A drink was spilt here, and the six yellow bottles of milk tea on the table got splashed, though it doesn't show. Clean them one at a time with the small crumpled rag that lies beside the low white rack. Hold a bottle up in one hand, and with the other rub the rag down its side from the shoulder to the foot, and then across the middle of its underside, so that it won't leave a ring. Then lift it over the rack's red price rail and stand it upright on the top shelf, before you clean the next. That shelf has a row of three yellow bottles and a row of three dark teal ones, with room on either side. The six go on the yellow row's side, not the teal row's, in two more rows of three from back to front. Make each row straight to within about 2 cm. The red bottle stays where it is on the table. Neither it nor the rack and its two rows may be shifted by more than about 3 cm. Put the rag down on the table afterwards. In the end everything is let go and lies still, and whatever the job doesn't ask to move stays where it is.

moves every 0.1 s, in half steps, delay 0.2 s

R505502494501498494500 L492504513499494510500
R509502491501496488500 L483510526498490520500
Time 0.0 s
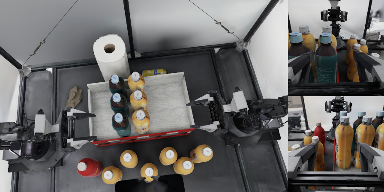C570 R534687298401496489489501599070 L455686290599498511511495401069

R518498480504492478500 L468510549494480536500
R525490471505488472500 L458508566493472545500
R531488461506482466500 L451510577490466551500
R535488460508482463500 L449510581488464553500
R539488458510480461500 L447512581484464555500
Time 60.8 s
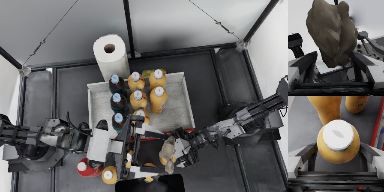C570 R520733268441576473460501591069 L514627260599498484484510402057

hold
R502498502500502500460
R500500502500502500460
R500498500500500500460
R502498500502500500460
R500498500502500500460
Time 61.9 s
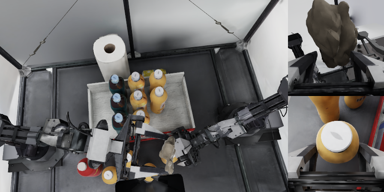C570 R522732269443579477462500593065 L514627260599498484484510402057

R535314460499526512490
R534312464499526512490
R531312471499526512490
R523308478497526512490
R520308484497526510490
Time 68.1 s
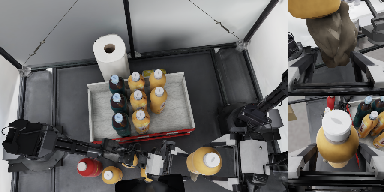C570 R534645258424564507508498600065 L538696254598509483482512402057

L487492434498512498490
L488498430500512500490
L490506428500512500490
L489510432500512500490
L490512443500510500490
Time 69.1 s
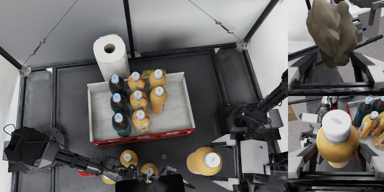C570 R534645258424564507508499600065 L535699232595509470469512406057

L495494491
L495494491
L497492494
L495494493
L498494500
L498496500
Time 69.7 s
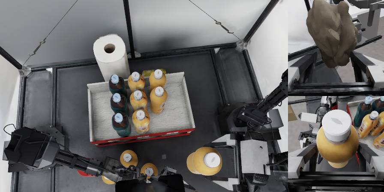C570 R534645258424564507509499600065 L535699231595508470469512406057

L498494502
L498496502
L498496502
L498496500
hold
L498496500
L500494502
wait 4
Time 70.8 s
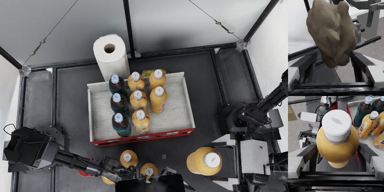C570 R534645258424564507508499600065 L535698231595508469469511406057

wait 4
R489500527500508498490 L479494510
R478500552500518500490 L456486515
R460528590500534502490 L420466533
R447556615500546502490 L394456545
R443590616500550504490 L403424556500496498490
R444612606501548506490 L425404560500492498490
R449624595502542504490 L461386564498490498490
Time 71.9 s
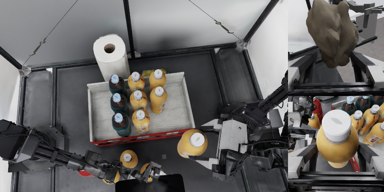C570 R526652273427564523528498596065 L520690235595507469468512406057

R451624595502540504490 L487378563498488498490
R452616601502538502490 L503370559498488496490
R454610606504534502490 L506364555496488496490
R465600579504524500490 L506356555497488494490
R474596551502516498490 L508356557497488494490
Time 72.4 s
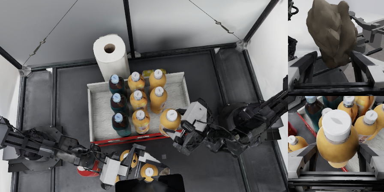C570 R515678294436562545557500582065 L512661248597503476476511404057

R486580521502508498490 L508374551496490496490
R491568507 L507388545498490496490
R496558504 L511424531500494498490
R496554504 L516454522500496500490
R497548506 L523492513
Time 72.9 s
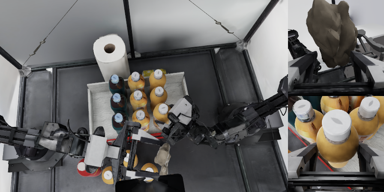C570 R512697303440562550564500576065 L511630258598496483483510402057

R499546506 L524512505
R499528506 L524520501501498506490
R497514506 L524522501501498506490
R499504506 L524522501
R499504508 L524522501
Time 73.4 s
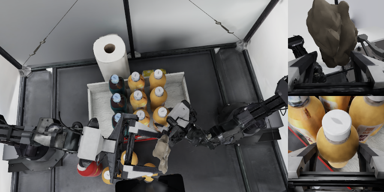C570 R512705303440562550564500577065 L510624260599495484485509402057

R499504506 L518518500
R499502508 L510508501
R499502508 L504502502
R500502504
R500502504
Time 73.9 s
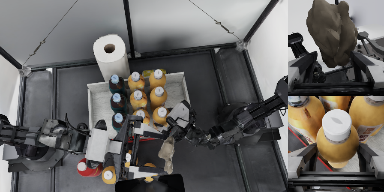C570 R511705303440562551564500577065 L513627260599498485485509402057

R500502504
R502504504
R502502502
hold
hold
hold
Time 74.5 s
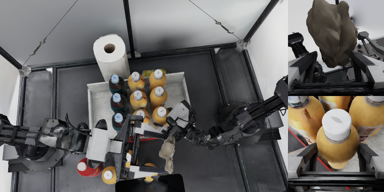C570 R511705303440561551565499576065 L513627260599498485485509402057

R500502502500500500514
R500502500500500500505
hold
R499502494
R499500490
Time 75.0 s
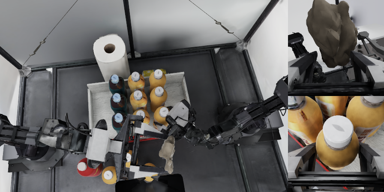C570 R511705305441561553566498575069 L513627260599498485485509402057

R501500492
R510482485498494500500
R521464476498492500500
R532432449498482502500
R534404427496472504500
R520408394494454501500
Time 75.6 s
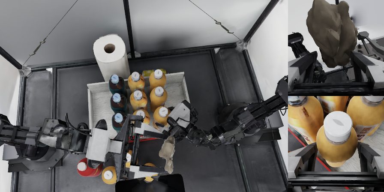C570 R513703302441562551563496577069 L513627260599498485485509402057

R502422373492440499500
R490454378490436497500
R484478388491434495500
R478504405491436493500
R473520414491436491500
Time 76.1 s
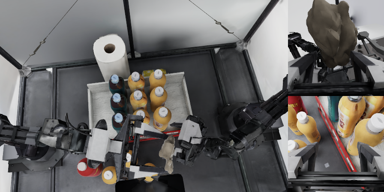C570 R515691280429566524528495596069 L513627260599498485485509402057

R468536428493438489500
R465546434493438489500
R470546440493448489500
R474542449493456491500
R480528460493468493500
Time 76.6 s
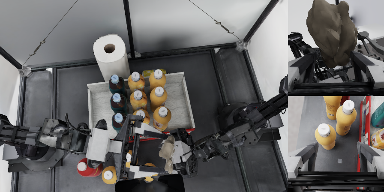C570 R510699263434574486475496597069 L513627260599498485485509402057

R483514470492478495500
R488496481492490499500
R491488487492498501500
R493486493494500503500
R492486495496502504500
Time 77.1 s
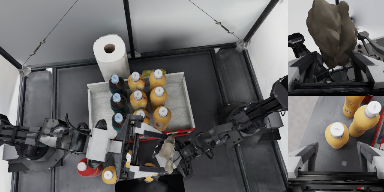C570 R508706257443577472455499589069 L513627260599498485485509402057

R492484495494502503500
R492484495496502504500
R494488495
R494492499
hold
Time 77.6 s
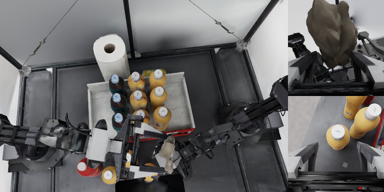C570 R507705256442576471455500589069 L513627260599498485485509402057

hold
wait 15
R498522498
R494542495
R491576495
R489600495
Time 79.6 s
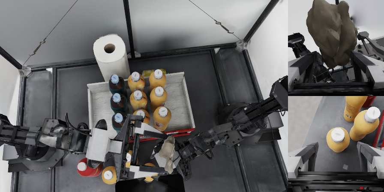C570 R506705255441575471456500590069 L513627260599498485485509402057

R489606495
R489602495
R489584495
R490570497
R492554499
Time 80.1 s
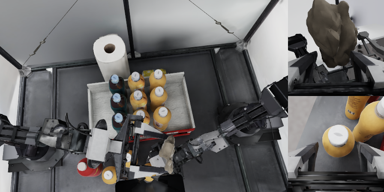C570 R502723253441575471456501590069 L513627260599498485485509402057

R496548498
R502532500
R506520505
R508514505
R509514505
